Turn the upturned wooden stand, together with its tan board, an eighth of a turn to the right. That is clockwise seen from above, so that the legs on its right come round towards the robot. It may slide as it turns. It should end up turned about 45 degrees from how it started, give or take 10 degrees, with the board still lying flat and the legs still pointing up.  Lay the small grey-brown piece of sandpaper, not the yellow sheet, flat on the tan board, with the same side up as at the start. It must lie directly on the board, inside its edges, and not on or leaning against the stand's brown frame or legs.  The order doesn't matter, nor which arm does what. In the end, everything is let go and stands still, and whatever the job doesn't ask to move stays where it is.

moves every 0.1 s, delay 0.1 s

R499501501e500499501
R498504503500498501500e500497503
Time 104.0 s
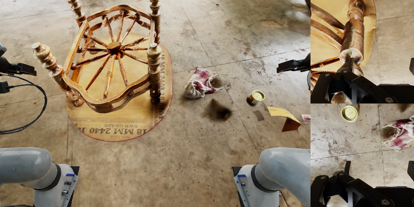C559 R629631366501587549400502499087e614589215 L364635365501588547400502498088e378590215

R496509506500495502500e500493506
R494513509499493504500e501489510
R494516511499493504500e501487513
R494518512500492505500e500485515
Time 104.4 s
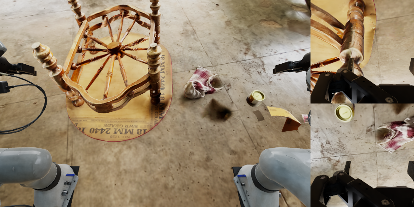C559 R627636369493588548401497490087e614586219 L364635365501588547400502498088e378590215

R494521514501491505500e500485516
R496524514502490506500e500483519
R498526515502491506500e501482522
R501529514503492506500e501482524
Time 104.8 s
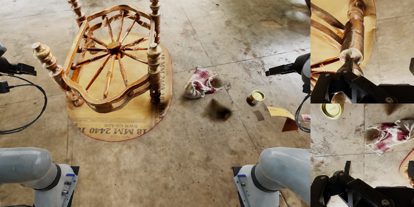C559 R625645374479586547403489477087e615580226 L364635365501588547400502498088e378590215

R505531513504493504500e502482526
R508534511504495504500e503483527
R512536508504497503500e503483529
R516537505504497502500e504484530
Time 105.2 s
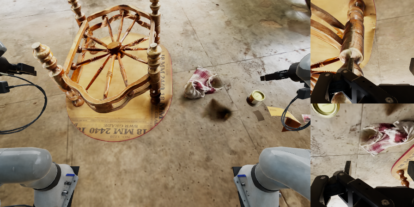C559 R628659378471582549406485469087e616572237 L364635365501588547400502498088e378590215

R519539501503499500500e504485531
R522541497502500499500e505486532
R523543493501501497500e505488532
R524543488500501496500e506490531
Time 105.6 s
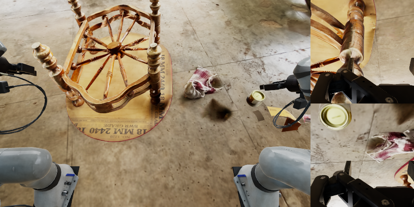C559 R636677377472581551406488468087e617567250 L364635365501588547400502498088e378590215

R524541483499502495500e506492529
R523539480498502495500e505494527
R522537477497502494500e505495525
R520534476496502494500e505496524
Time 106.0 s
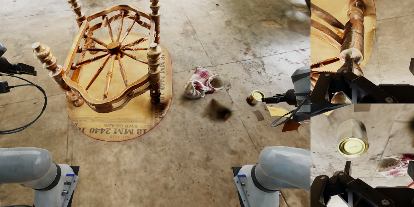C559 R646693369479585549405494471087e619564261 L364635365501588547400502498088e378590215

R516529476496502495500e504497520
R513524478497501496500e503498516
R511518481497500496500e503499513
R508513485497500497500e502499510
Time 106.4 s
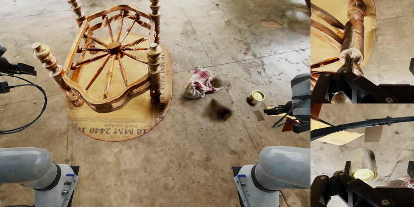C559 R652704359486588545404499472087e621563268 L364635365501588547400502498088e378590215

R504508491e501500505
R502503497e501500503
hold
hold
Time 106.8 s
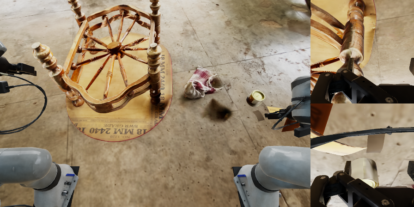C559 R653706357487589544404500473087e621563270 L364635365501588547400502498088e378590215

hold
hold
R497502503496500499468
R495502507493500498468
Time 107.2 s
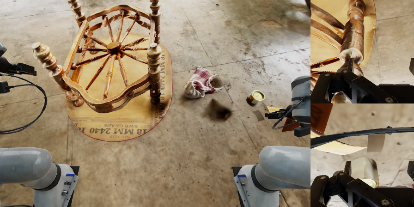C559 R653706357487590543404499472085e620562272 L364635365501588547400502498088e378590215

R493503511488500496470
R494504511486501496481
R495506509483501495491
R495506509483500496500
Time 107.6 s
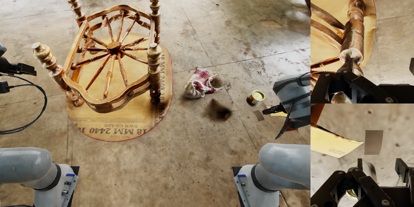C559 R650708362493597525404500472055e617562278 L364635365501588547400502498088e378590215

R498503505489500497500
R499502505492501498500
R499504503492500498500
R497504506491500497500
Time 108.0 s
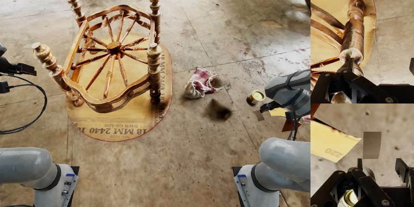C559 R648710363497599510404499472055e616563284 L364635365501588547400502498088e378590215

R499503506494501498500
R499503503495500498500
R498504503495500499500
R499503504496500499500
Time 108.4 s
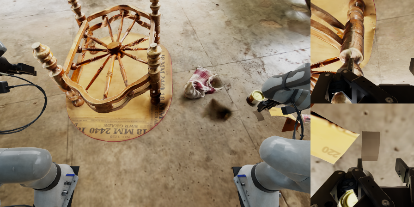C559 R647711365499600502404500473055e617563288 L364635365501588547400502498088e378590215

R500501503
hold
hold
hold
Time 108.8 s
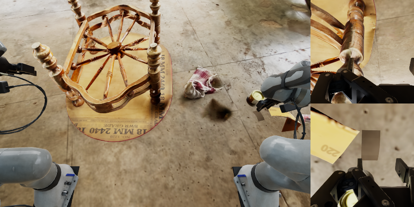C559 R647712366499600500404499473055e619563290 L364635365501588547400502498088e378590215

R501509500
R502517500499501499500
R502525501
R502524502500501500500
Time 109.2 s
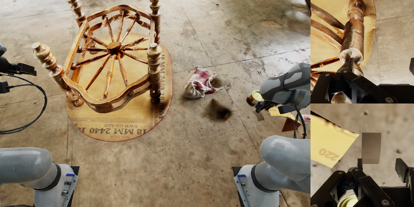C559 R647717366500600499404500473055e622564294 L364635365501588547400502498088e378590215

R502519502
R502514502
R502511502
R501510501
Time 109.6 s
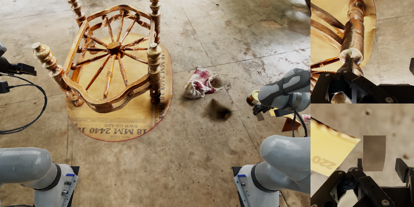C559 R648724366500600499403500474055e627567301 L364635365501588547400502498088e378590215

R501509501
R500507501
R500506502
R500507501
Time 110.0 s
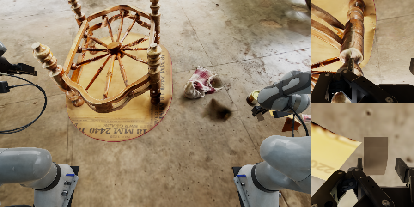C559 R648726366500600499403500474055e630568304 L364635365501588547400502498088e378590215

R501508501
R501505501501501500460
R501501502501501500460
R500500501500500500460
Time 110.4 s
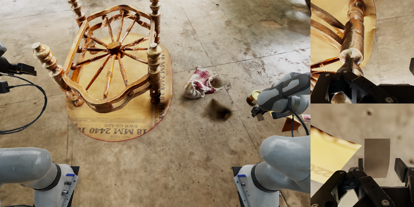C559 R648728366500600500403500475042e631569305 L364635365501588547400502498088e378590215

R498501499499500500460
R498501499500500500463
R499501499500500500463
R499501499500500500463
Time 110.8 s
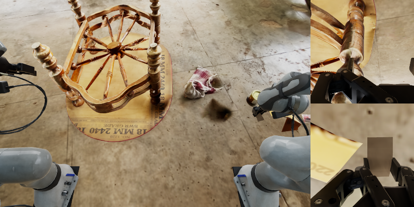C559 R648728366500600500403500475037e631569305 L364635365501588547400502498088e378590215

hold
hold
hold
hold
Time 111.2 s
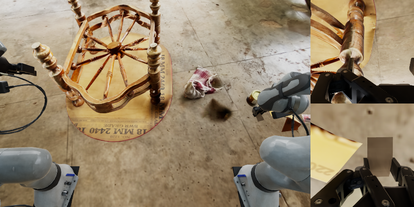C559 R648728366500600500403500475037e630568304 L364635365501588547400502498088e378590215

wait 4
R499496500
R499491500
R499481500
R500473501
R492463499
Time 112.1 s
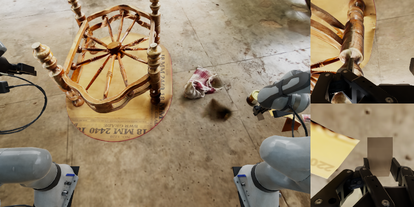C559 R648722366500600500403500475037e625566298 L364635365501588547400502498088e378590215

R485456498
R472454497
R464457496
R462471496500499501490
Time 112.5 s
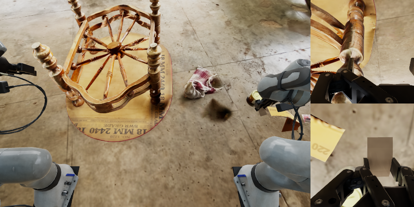C559 R637705365500600500403500475037e612563282 L364635365501588547400502498088e378590215

R467479496500498500490
R471484497
R482489499
R479489498501499501490
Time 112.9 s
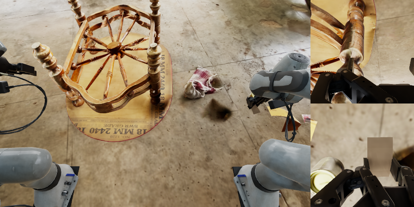C559 R625698363500600499404500473037e604563269 L364635365501588547400502498088e378590215

R474491498501498501490
R465487497502497500490
R478490497
R480493497501498500490
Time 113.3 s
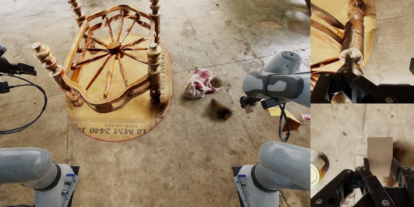C559 R613694361500600501405500470037e602565262 L364635365501588547400502498088e378590215

R474493499500497501490
R462490499501497501490
R477492498
R480494498501498500490
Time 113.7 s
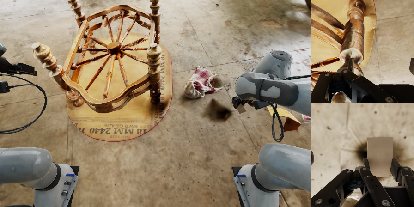C559 R602692360499600501406499466037e601566257 L364635365501588547400502498088e378590215

R474495498501497500490
R461492498501496501490
R476494498
R480495499501498500490
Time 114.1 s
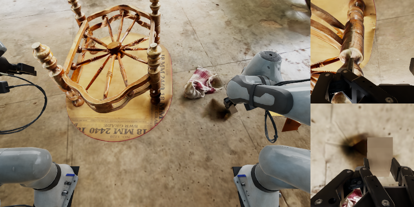C559 R591690358498600502408499462037e601567253 L364635365501588547400502498088e378590215

R473496500501497500490e495503495
R461495498502496500490
R477496499
R480497499501498501490
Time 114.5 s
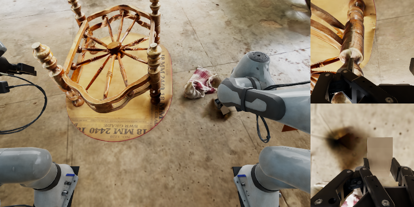C559 R579689357498600503409500458037e600568252 L364635365501588547400502498088e378590215

R472497499501496501490
R460496498501495501490
R476497500
R479499501501498501490
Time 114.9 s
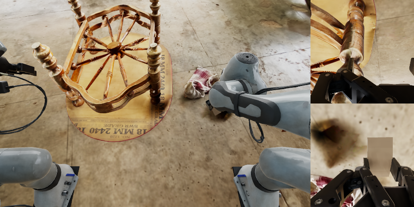C559 R568688356497600504412499453037e600567252 L364635365501588547400502498088e378590215

R472500500501497501490
R460499498502496500490
R476498500
R479499501501498500490
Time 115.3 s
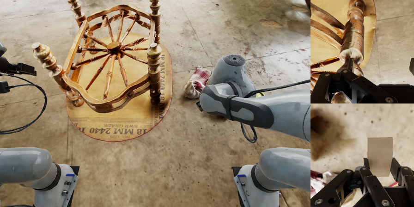C559 R556688355497600505414500449037e600567255 L364635365501588547400502498088e378590215

R473500501501497501490
R461500500501496501490
R476500500
R478500501501498500490
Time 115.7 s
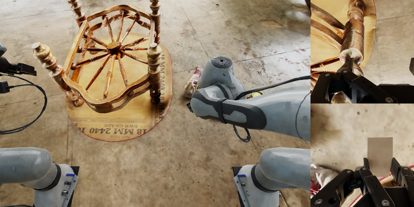C559 R545689353495600505416499446037e599566260 L364635365501588547400502498088e378590215

R473501502501496500490
R461502500501496500490
R477501502
R479502502501498500490
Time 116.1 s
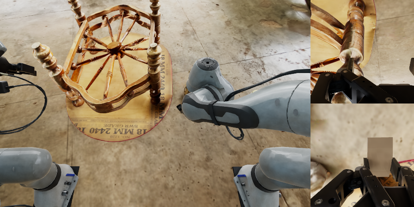C559 R533690353495600506419499442037e598565266 L364635365501588547400502498088e378590215

R472502501502497500490
R461503500502497501490
R477502502
R479504503500499500490
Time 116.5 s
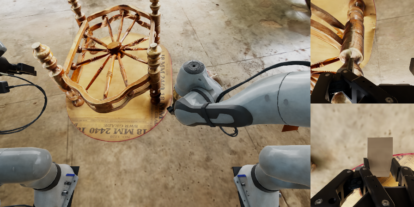C559 R522691352493600507421499439037e597565277 L364635365501588547400502498088e378590215

R471505501501498500490
R464505500501498500490e519504569
R480503504
R491500505
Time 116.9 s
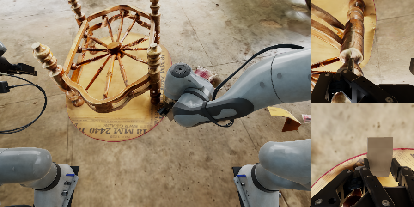C559 R511694351493600507422499437037e600566293 L364635365501588547400502498088e378590215

R483502502501499500490
R469505499
R464510502500499500490
R480506507
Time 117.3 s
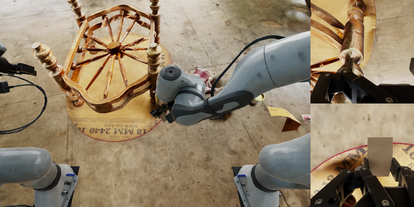C559 R502697350493600506423499436037e601570307 L364635365501588547400502498088e378590215

R478505504
R473508502
R465515503
R479510506e484513513
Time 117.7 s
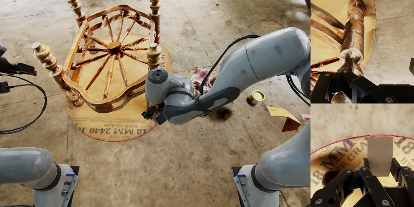C559 R491701349493600506424499436037e595576317 L364635365501588547400502498088e378590215

R482510507e483511508
R478514504
R470522504
R482515507
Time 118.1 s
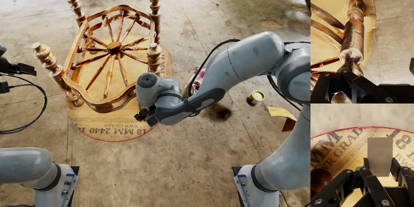C559 R482708349494600507423500436037e588582322 L364635365501588547400502498088e378590215

R487512510
R500500500500500500490
R500500500
R503498503
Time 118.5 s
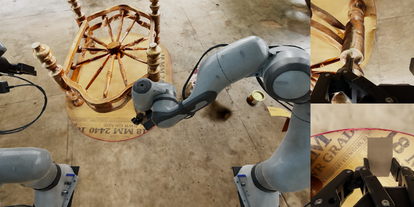C559 R482712347496600506423500436037e585586325 L364635365501588547400502498088e378590215

R499497507
R499498503
R499497502
R499498502
R499498502
R498499502501503501490
R497501502501507501490
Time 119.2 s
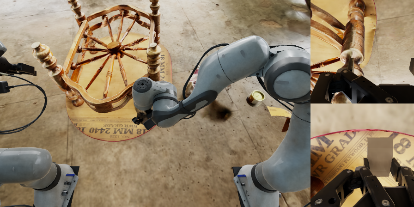C559 R482711348495600506422500437037e585586325 L364635365501588547400502498088e378590215

R496503503501512500490
R496506501501515500490
R496506501500517500490
R497507501500518500490
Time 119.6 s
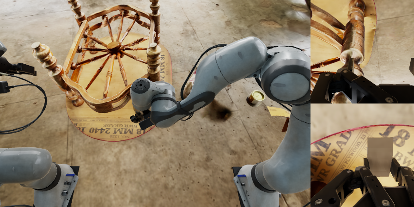C559 R480712349496600508410500455037e583587324 L364635365501588547400502498088e378590215

R497507502500518500490
R497507501500518500490
R497506501500518500490
R497506502500518500490e488502492
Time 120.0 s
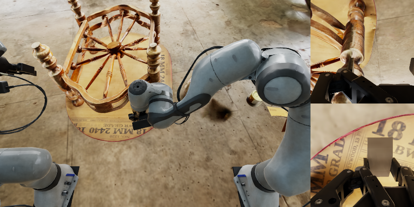C559 R479714351497600509402499481037e579588323 L364635365501588547400502498088e378590215

R497507501500516499490e487502492
R497507500500514500490
R498508502500510500490
R498510503500505500490
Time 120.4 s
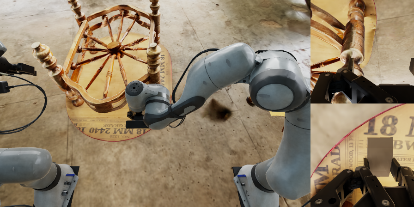C559 R478717351500600509400500501037e576589321 L364635365501588547400502498088e378590215

R497508501
R497507500
R499507502
R499507502
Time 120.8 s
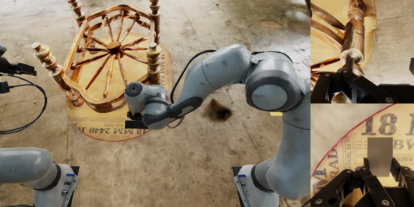C559 R478719352500600509400500503037e575590322 L364635365501588547400502498088e378590215

R498507501
R498507500
R498507501
R499505501
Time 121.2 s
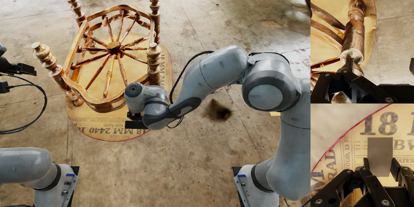C559 R477722352500600509400500503037e574592323 L364635365501588547400502498088e378590215

hold
hold
hold
hold
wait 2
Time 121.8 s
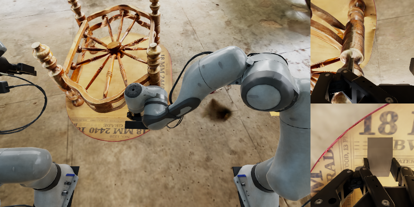C559 R477722353500600509400500503037e573592323 L364635365501588547400502498088e378590215

hold
hold
R500500500500500500523
R500500500500500500523
R500500500500500500523
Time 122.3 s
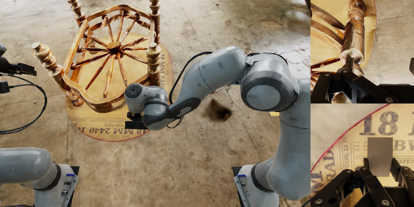C559 R477722353500600509400500503044e573592323 L364635365501588547400502498088e378590215

R500500500500500500516
R500500500500500500506
hold
hold
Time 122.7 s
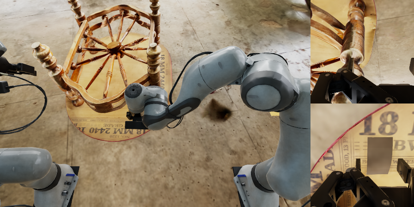C559 R477722353500600509400500503060e574592323 L364635365501588547400502498088e378590215

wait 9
R501494498 L503493499
R501487496 L506486498
R504477493 L514477495
R508472492 L519473494
R515463492500499500500 L528472495
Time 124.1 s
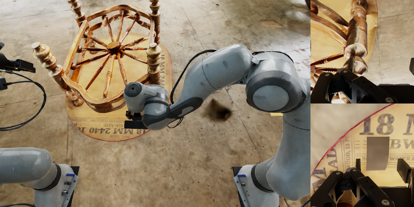C559 R478714351500599510400499503060e577586319 L368627364500588547400501498088e378590215

R521456491 L533472496
R523458492503496501500 L534480498499501500500
R520465494504492502500e523471465 L529486499499502500500
R518472495505492504500 L526490500499503500500
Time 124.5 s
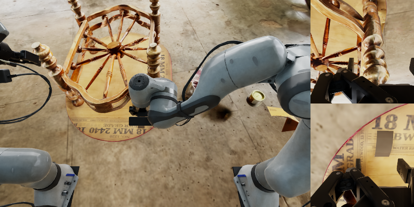C559 R485697348497599515400498497060e586576309 L381618363501588547400501500088e377590215

R511483498502496503500 L516493500
R513481499503494502528 L520494499499503500500
R512477499504491503528 L526495500498506500500
R518471501506491504525 L532494500498507501500
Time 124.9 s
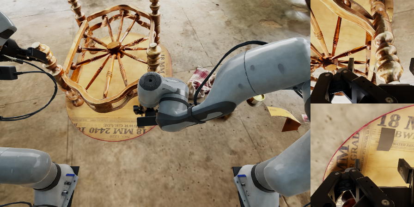C559 R490688349490598520401493486072e593569297 L391615363504589546400501506088e375588217

R518472497507491504515 L531495501498507501500
R515475500506490504506 L533498501498509501500
R514478503506491503500 L529499501498508501500
R513478501506491503500 L528499502497508501476
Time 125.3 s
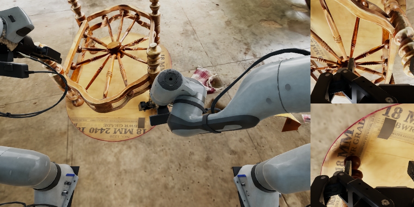C559 R496676350482594528405490472087e600564281 L404614363507590543402499518088e373584221

R512476502506490504500 L532501501497510501476
R512479503505491504500 L530501501497509501478
R512478502506490504500 L528503502498509501488
R511477503507489505500 L531504503498511501500
